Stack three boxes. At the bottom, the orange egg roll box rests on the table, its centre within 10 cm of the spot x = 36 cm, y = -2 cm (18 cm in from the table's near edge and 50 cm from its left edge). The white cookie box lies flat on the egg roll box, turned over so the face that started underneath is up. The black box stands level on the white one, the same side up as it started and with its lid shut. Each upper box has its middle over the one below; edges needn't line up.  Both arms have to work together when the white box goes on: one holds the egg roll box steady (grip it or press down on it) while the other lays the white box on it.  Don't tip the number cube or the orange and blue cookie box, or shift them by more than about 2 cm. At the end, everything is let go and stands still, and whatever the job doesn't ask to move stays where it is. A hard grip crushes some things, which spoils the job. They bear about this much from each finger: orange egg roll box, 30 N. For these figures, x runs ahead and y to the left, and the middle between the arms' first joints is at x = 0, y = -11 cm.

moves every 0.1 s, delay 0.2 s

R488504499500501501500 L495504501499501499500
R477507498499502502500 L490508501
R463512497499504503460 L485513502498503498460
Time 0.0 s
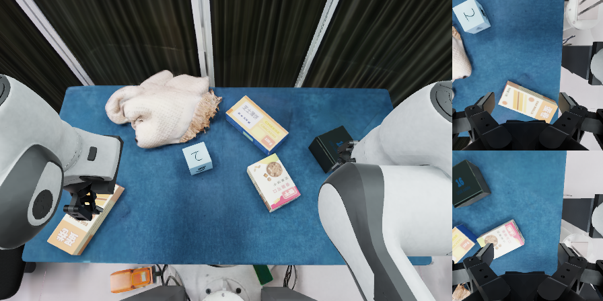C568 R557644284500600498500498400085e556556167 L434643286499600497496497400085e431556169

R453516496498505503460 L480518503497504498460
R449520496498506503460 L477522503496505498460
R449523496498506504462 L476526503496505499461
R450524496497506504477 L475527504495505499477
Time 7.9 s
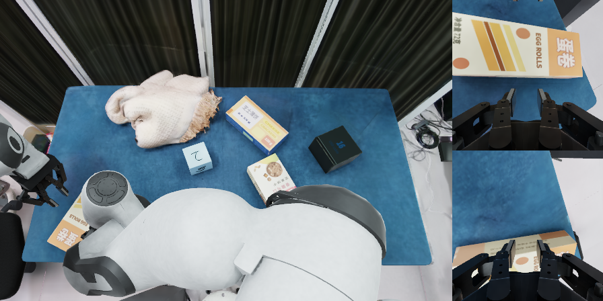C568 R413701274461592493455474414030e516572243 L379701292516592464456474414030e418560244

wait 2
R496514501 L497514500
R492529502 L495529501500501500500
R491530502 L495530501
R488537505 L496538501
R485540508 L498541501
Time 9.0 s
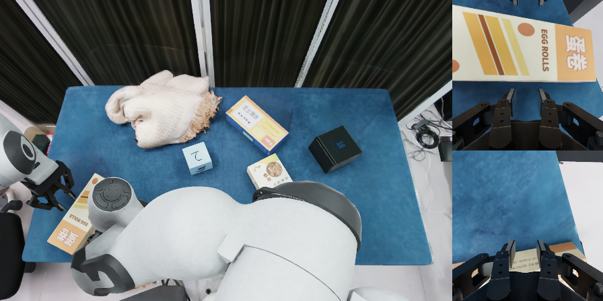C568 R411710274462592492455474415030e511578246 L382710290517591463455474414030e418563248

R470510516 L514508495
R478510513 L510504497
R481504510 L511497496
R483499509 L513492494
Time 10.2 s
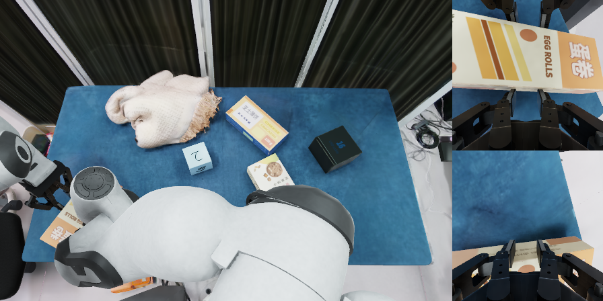C568 R407703277464593491454474415030e511577244 L384701290517593468455478413030e419558240

R485495507501500504500 L513503489495501501500
R485494507501500504500 L512503489495501501500
R485494507501500504500 L512503490495501501500
R484494508501500504500 L512503490495500501500
R484494508501500504500 L511503490495500501500
R492492509501498504500 L517503489495498501500
R500491510501496504500 L523503489495496501500
R513489512501491504500 L534502489495492501500
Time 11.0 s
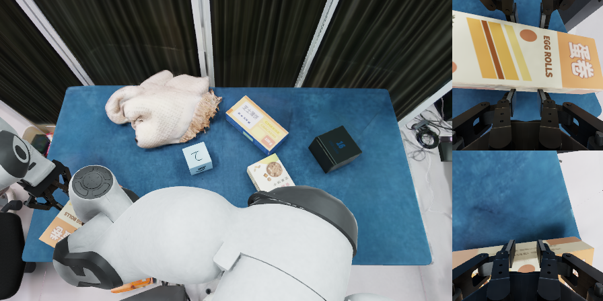C568 R408704276464593491455474415030e513576245 L384701290517593467456478413030e420557239

R524487514501488504500 L544500489496489501500
R532487516501485504500 L553498490497486500500
R537487517502484504500 L558498490498484499500
R531487515502485504500 L554498490498485499500
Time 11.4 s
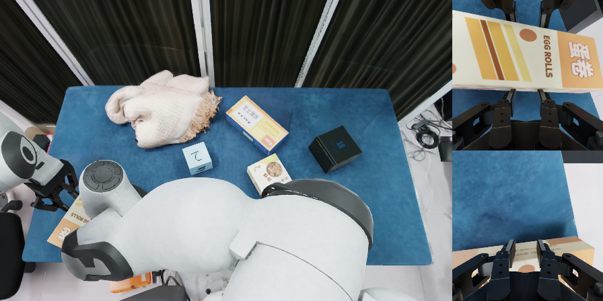C568 R417703278466593486465474410030e518573247 L393701289519592467466475410030e421556237

R530488513501485505500 L554500490499485499500
R530489513501485505500 L554501490499484499500
R525490512501487505500 L550502490499486500500
R526490512500486505500 L552502491499485500500
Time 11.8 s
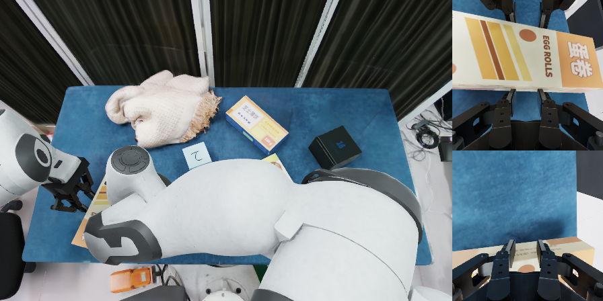C568 R430702281469593482477474406030e526570249 L404700288525592469478475406030e423555234

R527490512500485505500 L554502492499485500500
R523490511500486506500 L550501492500486500500
R524490511500486506500 L552501493500486500500
R525490510500485506500 L554500493500485500500
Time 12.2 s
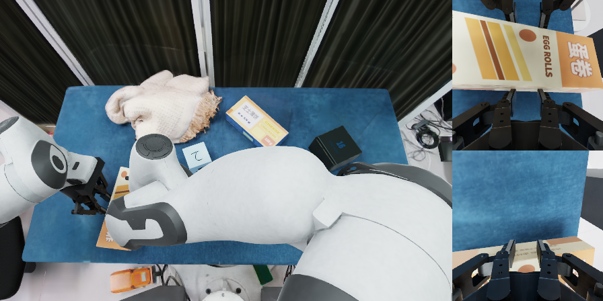C568 R445703284472593477492474404030e534568250 L418701287530592473493474404030e426553230

R520489509500487506500 L549500494500486500500
R522489509500486506500 L551500495500486501500
R523489509500485506500 L553500495500485501500
R519490508500486506500 L549500496500486501500
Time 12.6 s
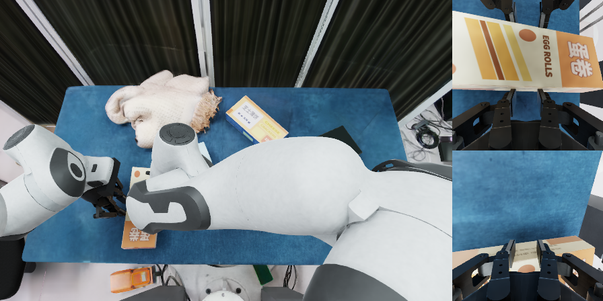C568 R456702286475593473504473404030e539566250 L429701286533592477505474404030e428552227

R520492508500485505500 L551501496500486501500
R520494508501485505500 L551502497500485501500
R514495506501486505500 L545502498500487501500
R504504505501489505500 L535510500500491501500
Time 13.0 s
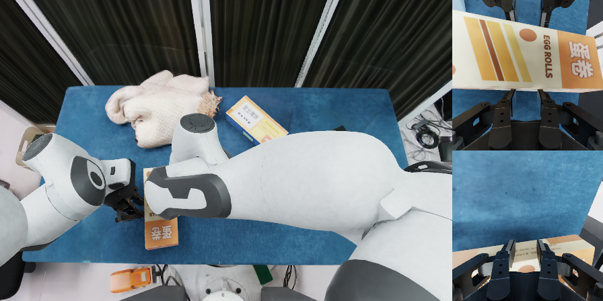C568 R469702289478592468518472406030e544564249 L442702284536591482521474406030e431551225

R494512503501491504500 L525517501500494501500
R488517502501493504500 L518521502500495501500
R484520502500494504500 L514524503500497501500
R482521502500495505500 L511524505
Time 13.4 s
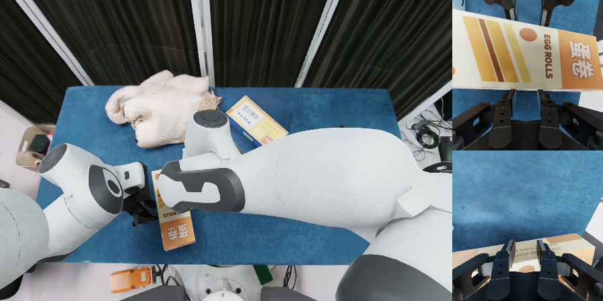C568 R474704289481593468524473407030e545564249 L448704283538592486529474408030e432551226

R480521503499496505500 L509524507
R479519503500497506500 L508522508
R479518505500497505500 L508520510
R479517506500497505500 L508519511
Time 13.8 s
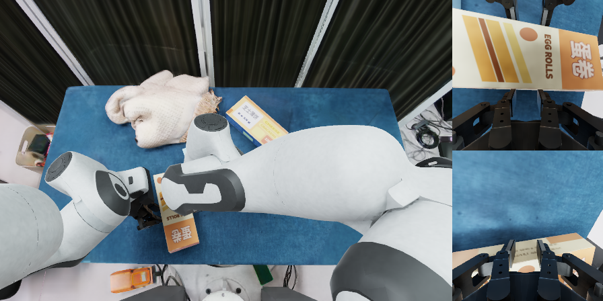C568 R475708288481593467526472407030e545566251 L448708281538592486530474408030e434552229

R480517506500498505500 L509519512
R480515507500498505500 L509518513
R480513507500498505500 L509515514
R480511507500498505500 L509513514
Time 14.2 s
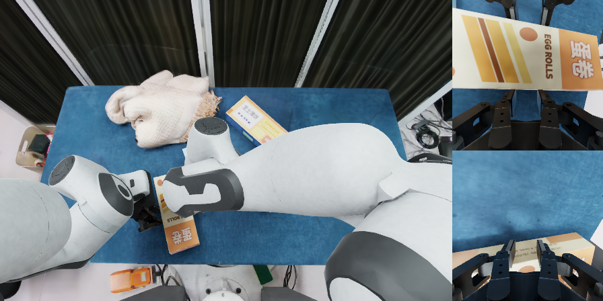C568 R474710288481593467526472407030e545567253 L448711281537592486530474408030e434553232

R480510507500497505500 L509511514
R481510507500497505500 L509510514
R481510507500497505500 L509510514
R481510506500498504500 L510509514
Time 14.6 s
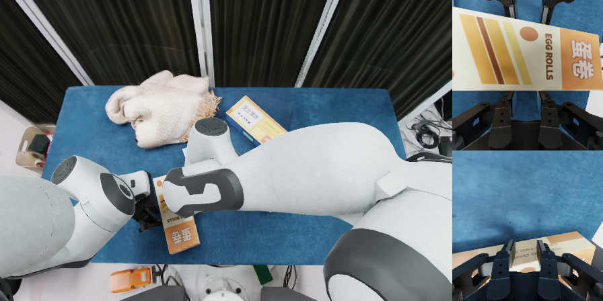C568 R474711289481593467527473408030e545567253 L448712281537592486530474408030e434554233

R482509506500499504500 L510509513
R482509505500499504500 L510509513
R482509505500499504500 L510509513
R493505503500499504500 L503504506
R503501501500499504500 L497499499
R510498503499499504500 L490496497
R516495505499499504500 L484493495
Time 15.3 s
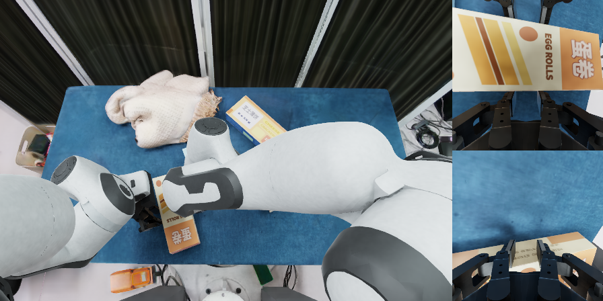C568 R474711289481593467528473408030e545568254 L448712281537592486530474408030e434554233

R518479505499500503500 L481477494
R518463504 L480462494
R517449501499499502500 L489448497500499500500
R517439500500497502500 L499440500
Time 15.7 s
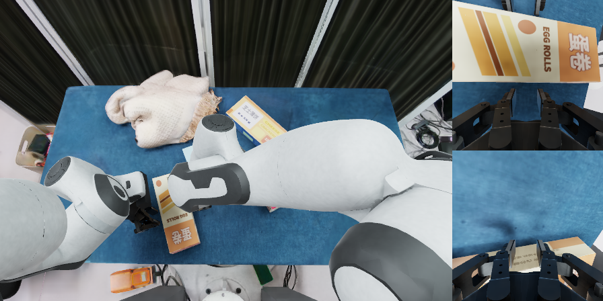C568 R478709291479592467528473408030e547566252 L444709280537592485529473408030e432552227

R528453502500496501500 L517454503501497501500
R539470505501496501500 L530471504501497502500
R542486506 L533489503500498503500
R545497507499498502500 L539500505499498503500
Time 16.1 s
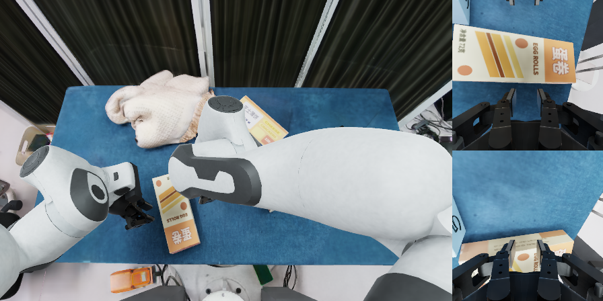C568 R485694294481593468531474409030e550560243 L448693281539591488532474409030e430549212

R546500508498498503500 L543505509499498502500
R544500509498498503500 L542506513500497502500
R545498510498497502500 L543507517500496502500
R545497510499497502500 L544508520500496502500
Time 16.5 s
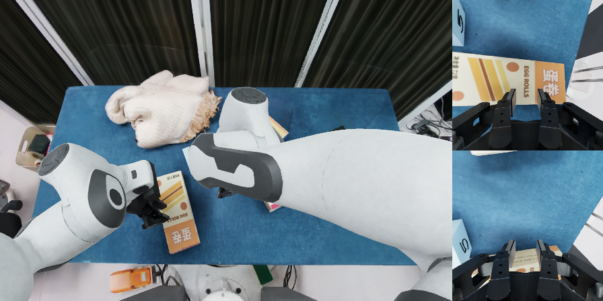C568 R497694298481592467532474409030e552558240 L459692281539591488532474409030e432549209

R543496510500496501500 L543509522499496502500
R545496512500496501500 L545511523499496502500
R547496513500495501500 L548512524499496502500
R545496513500495501500 L546513523499496502500
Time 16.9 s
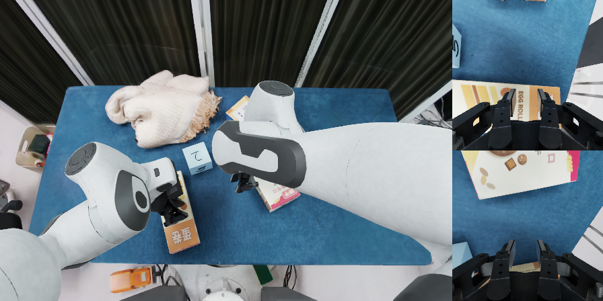C568 R511695302480592466534474410030e556558240 L473691284539591490535475410030e435549211

R546496514499495501500 L548513523498496501500
R547496515499495501500 L550513523498496501500
R544496515499496501500 L548513523499496501500
R544497516499496501500 L549514523499496501500
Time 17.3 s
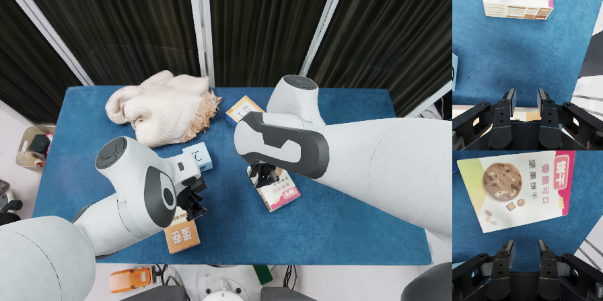C568 R524695305482592466536474411030e559558240 L485691287539591490537474411030e438550217

R544498517499495502500 L551514523499496501500
R542500517499495502500 L549514522499496501500
R542501517499495502500 L550514522500496501500
R539503517498496502500 L548514522500496501500
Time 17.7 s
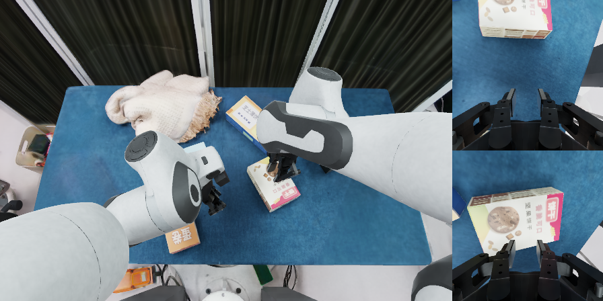C568 R536694309484593466538474411030e561558241 L496691290539592490539474412030e442551221

R535504516498496503500 L545513520500496501500
R528505514498496503500 L539513519499496501500
R521511512498496503500 L530518517500497501500
R515515509498497503500 L522522515500497501500
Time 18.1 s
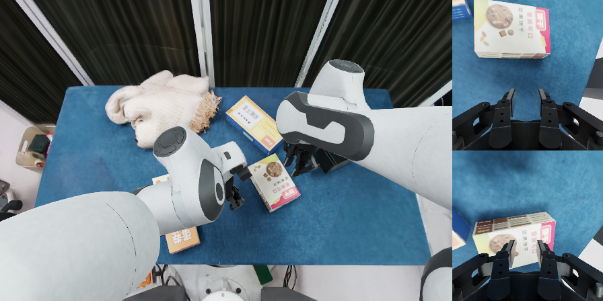C568 R548694313485593466540474412030e564559242 L509692293539591491541474413030e446553227

R510517507498497503500 L517524514
R508516507498497503500 L515524512500497501500
R508515508499497503500 L515522512
R508514509499497503500 L516520511
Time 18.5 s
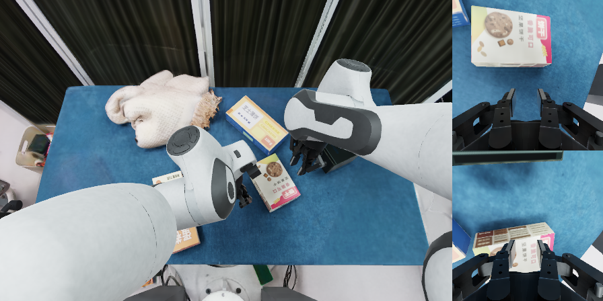C568 R551697313485592464541473413030e566561244 L511695294539592491542474413030e449555230

R509514509500498503500 L516519511
R509514509500498502500 L516519511
R507512508500498502500 L514517511
R506510507500498502500 L513515511
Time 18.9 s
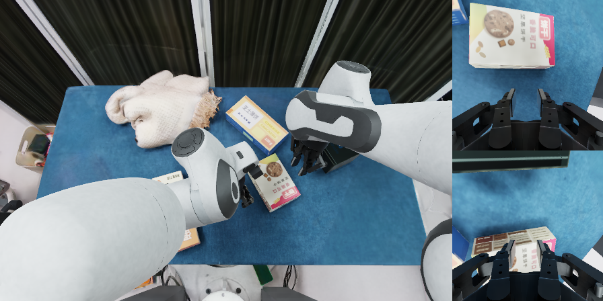C568 R552699314485592464541473413030e567562246 L513698294539592491543474413030e450556233

R504508507500498503500 L511513511
R504506507500498502500 L511511510
R504506507500498502500 L510511510
R504506507500498502500 L510511509
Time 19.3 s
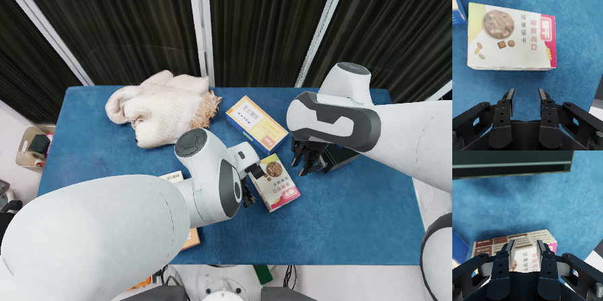C568 R552700314485592464542473413030e568563247 L514699295539592491543474414030e451557234

R503506506 L509511508
R502505504 L506509505
R501503502 L503506503
L500502502
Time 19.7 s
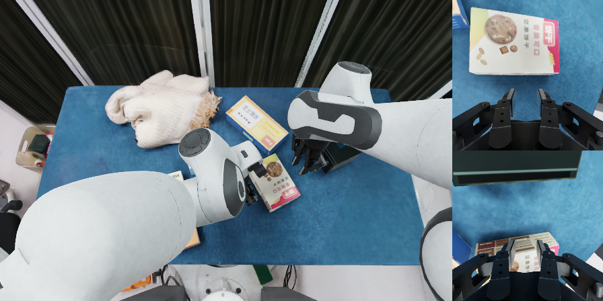C568 R553701316484592464543474414030e569564248 L516701297539592492544474414030e452558236

R500498499 L498498500
R499497499 L498496500
R499497498 L497496499
R499497498 L497496499
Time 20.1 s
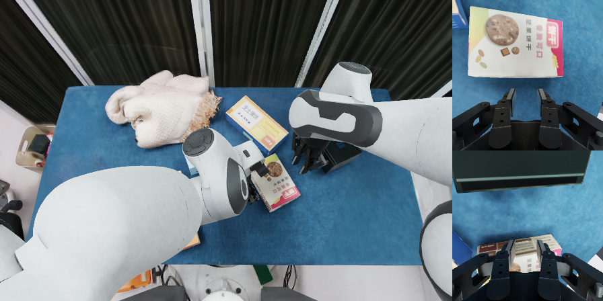C568 R553702316483592464544474414030e569565249 L516702298539592492544474414030e453559238

R499497498 L497496499
R500497498 L497496499
R500497498 L498496499
R500497498 L498496498
R500497498 L498497498
R500497498 L498498497
R500497498 L498499496
R500498498 L498500496
R500499498 L498500496
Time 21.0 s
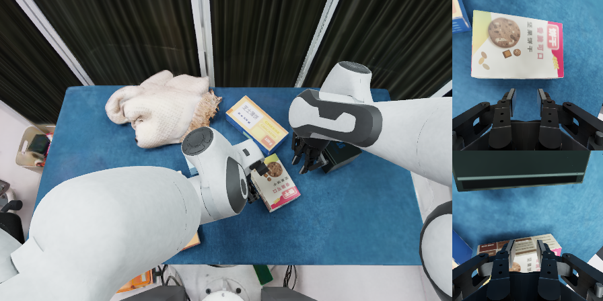C568 R553701316484592463544474414030e569564249 L516701298539592493544475414030e453559238

L499500497
R500501498 L499500498
R500501498
R500501498
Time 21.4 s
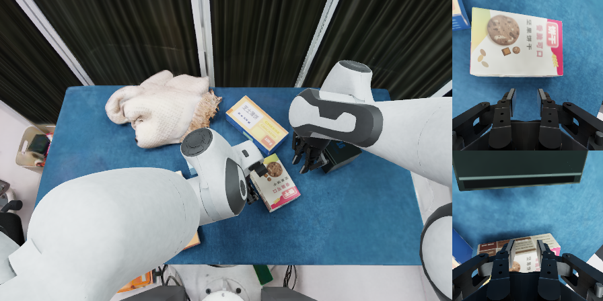C568 R553701316484592464544474414030e569564249 L516701297539592493544475414030e453559237

hold
hold
hold
hold
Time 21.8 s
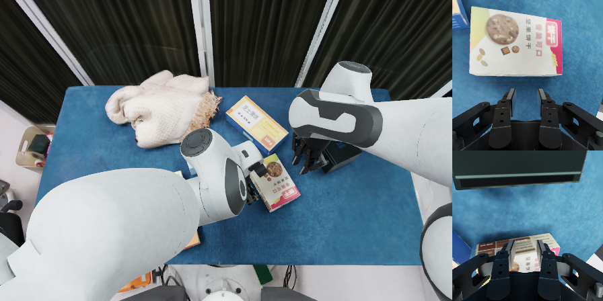C568 R553701315484592463544473414030e569564249 L516701297539592492544474414030e453559237

hold
R499513504 L502513504
R499527507 L503526508
R496536506 L505535509
R494543504 L508543511
R487536500 L516537517
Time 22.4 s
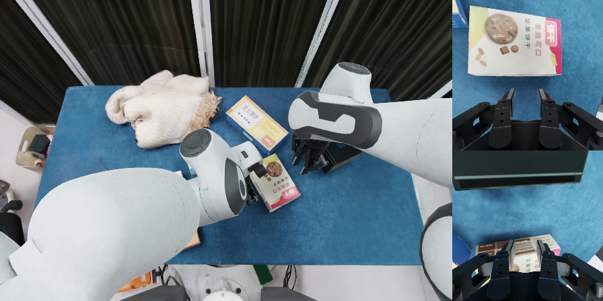C568 R553705316484592464545474414030e569565251 L515704296539592491543474414030e454560240

R482526497 L524529521
R477516495 L531520524
R474510493 L535514525
R480506496 L528512520
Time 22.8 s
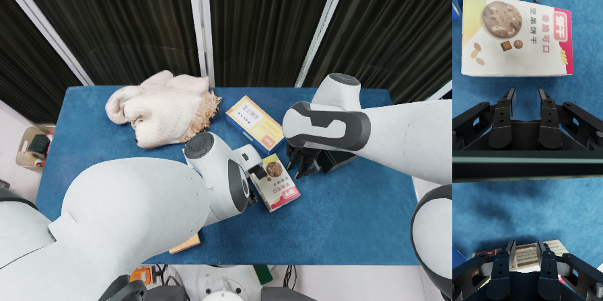C568 R549711314484592463545474415030e569568253 L519709299540591491542473414030e457563244

R486504498 L519512515
R487499496 L517505512
R486493494 L517500510
R486482494 L517489510
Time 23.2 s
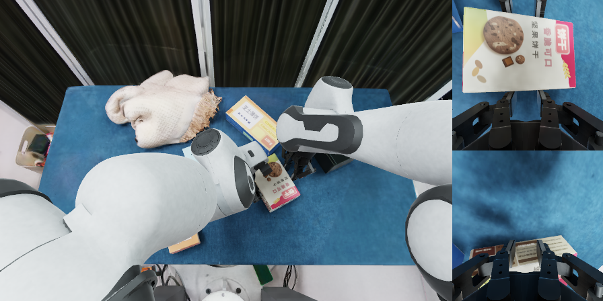C568 R548711313485592464545474415030e568567253 L521710300540591491543473414030e458564245

R486472495 L517478511
R486465494 L516468511
R485461492498502502500 L515461510
R483471491498503503500 L513468509
